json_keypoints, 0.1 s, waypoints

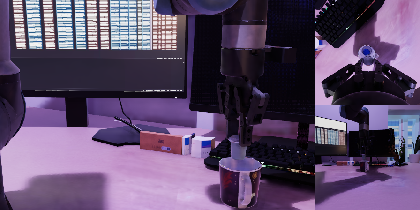R 360 -291 140, 0 1 -100, -68 -74 0, 35. Camera -312 -465 337, 87 44 -21, 45 -89 0
{"arm": {"points": [360.2, -291.1, 259.8, 378.2, -270.3, 139.8, 341.1, -310.7, 139.8]}}

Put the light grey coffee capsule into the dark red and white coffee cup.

{"arm": {"points": [370.8, -291.1, 256.1, 378.3, -285.1, 136.1, 364.7, -299.8, 136.2]}}
